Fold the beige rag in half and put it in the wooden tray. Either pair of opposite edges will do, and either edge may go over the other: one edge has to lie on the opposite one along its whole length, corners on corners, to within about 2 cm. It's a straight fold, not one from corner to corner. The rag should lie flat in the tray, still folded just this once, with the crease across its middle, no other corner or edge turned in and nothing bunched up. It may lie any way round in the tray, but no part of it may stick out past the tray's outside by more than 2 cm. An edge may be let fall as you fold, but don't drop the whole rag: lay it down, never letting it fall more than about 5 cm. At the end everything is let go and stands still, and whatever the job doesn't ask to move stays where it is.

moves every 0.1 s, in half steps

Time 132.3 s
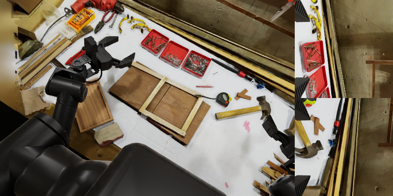C574 R627661278522559578596500473108e561653176 L479667361569529566569499428108e415655235

L476500484497502507495
L454502467492504514495
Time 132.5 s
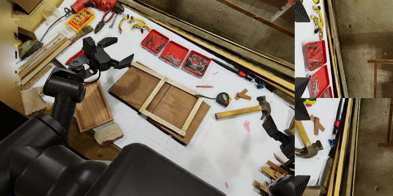C574 R627661278522559578596500473108e561653176 L476667358569533564568499427106e413654235

L440500464492506517491e427466484
L442498463493506516493e423460486
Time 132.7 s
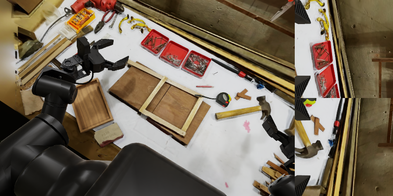C574 R627661278522559578596500473108e561653176 L470667354569538562567501425102e406651233

L439502462492504517490
L443502460492506517493
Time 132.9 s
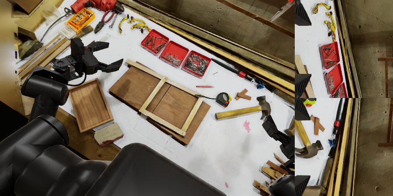C574 R627661278522559578596500473108e561653176 L464668350568544559565502424096e400647231

L442500463492506517491
L441500461492504517493
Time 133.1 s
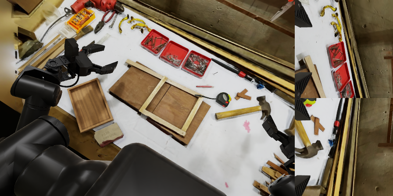C574 R627661278522559578596500473108e561653176 L459668346566550556563503423091e396644229

L441498461492504517491
L442500463492506517493
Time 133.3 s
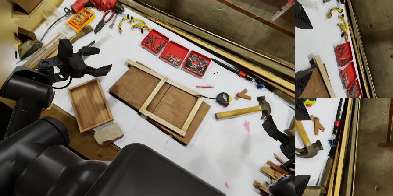C574 R627661278522559578596500473108e561653176 L454668343564554554562504422088e393641227

L442500463493506516491
L442500463490506515493
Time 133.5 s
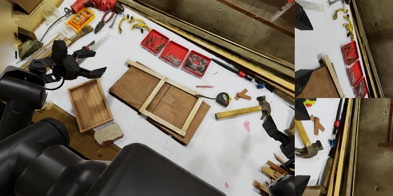C574 R627661278522559578596500473108e561653176 L447668338562561550559505420082e389636225

L441500461492506517491e464456482
L440500464492504517493
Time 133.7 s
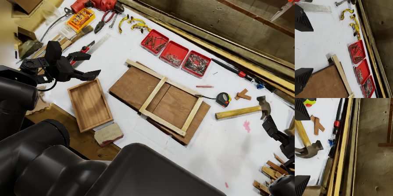C574 R627661278522559578596500473108e561653176 L441668334559566546558506418077e385632223

L441502461492504517490
L442500463492506517493
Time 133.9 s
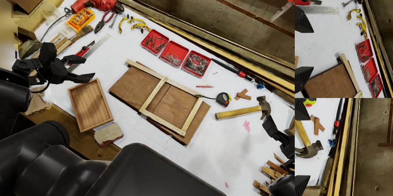C574 R627661278522559578596500473108e561653176 L435669330556571543556506417072e383628221

L442500463492506517490
L443498464493506516493
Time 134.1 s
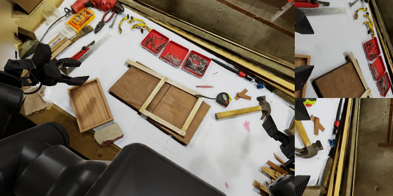C574 R627661278522559578596500473108e561653176 L429669326553575539554506416066e381624219

L442498463493506516491
L441500461492506517493
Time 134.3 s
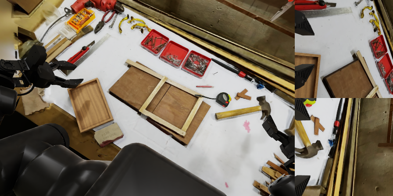C574 R627661278522559578596500473108e561653176 L423668322550579536551507414062e379620216

L441502461492504517491
L442502463492504517493
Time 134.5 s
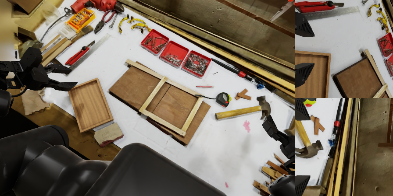C574 R627661278522559578596500473108e561653176 L417669318545583532549507413057e378615214

L441500461490506515491
L439500462490506515493
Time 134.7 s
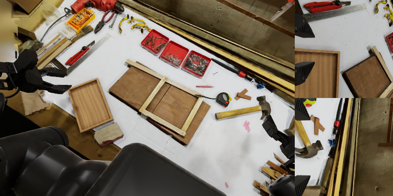C574 R627661278522559578596500473108e561653176 L412669314542586528546507412052e377611212

L438502463492504517490
L439502462492504517493
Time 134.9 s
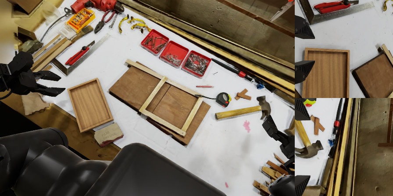C574 R627661278522559578596500473108e561653176 L406669310537590525544507411047e376607210

L441500461490504515491
L441500461490504515493
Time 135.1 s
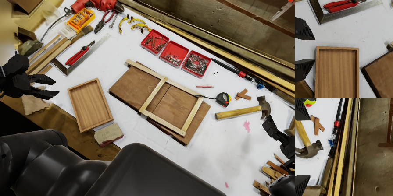C574 R627661278522559578596500473108e561653176 L400669306532592521543506410042e376604209

L439502462492506517490
L439504462492506517493
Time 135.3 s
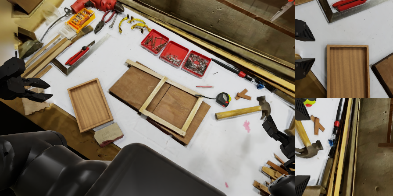C574 R627661278522559578596500473108e561653176 L395669303528594519540506409038e376601207

L441508461490504515491
L443508460490504515493
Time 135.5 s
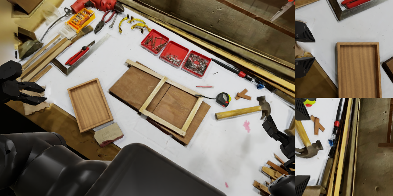C574 R627661278522559578596500473108e561653176 L388670298522596514538505408032e376597206

L444512462490506518495
L444516462488506519500
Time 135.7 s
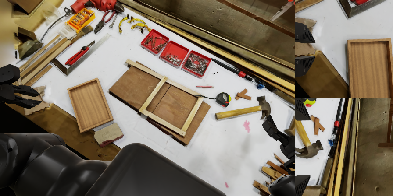C574 R627661278522559578596500473108e561653176 L382671294516598510536504407029e376594205

L450520465489506516500
L462522472491504512500
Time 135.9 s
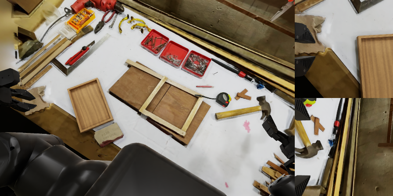C574 R627661278522559578596500473108e561653176 L377673291510599506534503406029e375591205

L470520478493504511500
L484512486497502507500
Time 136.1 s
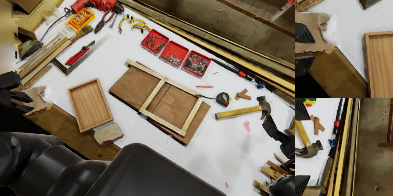C574 R627661278522559578596500473108e561653176 L374675289507600504533502406028e375590205

L487510489498502504500
L484510489496502505500
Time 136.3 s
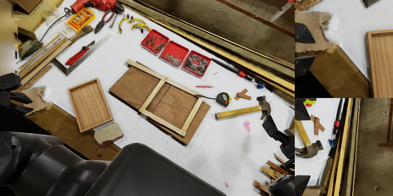C574 R627661278522559578596500473108e561653176 L373676288505600504532502405028e375589205

L484510489496502505500
L488510491496502505500
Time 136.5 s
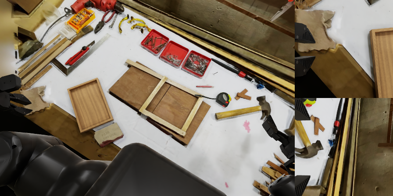C574 R627661278522559578596500473108e561653176 L372677287504600502531501405028e375589205

L488510491496502505500
L489508493
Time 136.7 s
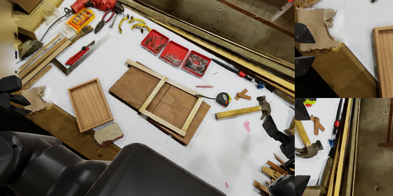C574 R627661278522559578596500473108e561653176 L370677286502600501531500405028e375588205

L489508493498502504500
L490508492
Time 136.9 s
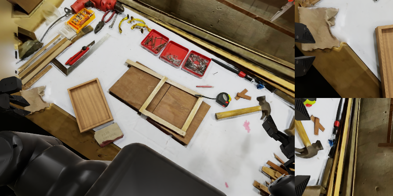C574 R627661278522559578596500473108e561653176 L369678285501600500530500405028e375588206

L495504496
hold
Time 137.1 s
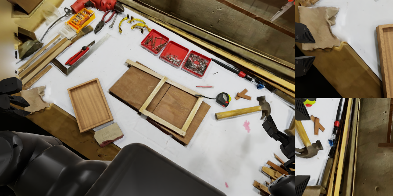C574 R627661278522559578596500473108e561653176 L369678285501600500530500405028e375588206

hold
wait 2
L502522499499500503500
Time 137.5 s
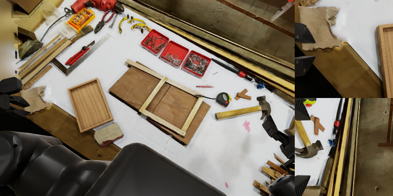C574 R627661278522559578596500473108e561653176 L369679285500600500530500405028e374588206

L504540500
L511538498
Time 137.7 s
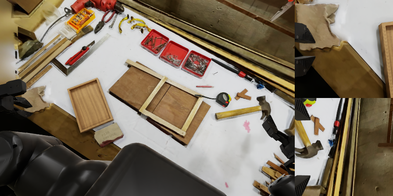C574 R627661278522559578596500473108e561653176 L369682285499600500530500405028e374589206

L506530499
L503528498500498500500
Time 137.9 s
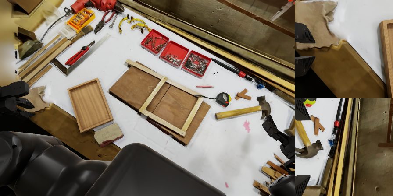C574 R627661278522559578596500473108e561653176 L370686284499600500530500405028e374590207

L502524499
L503520501
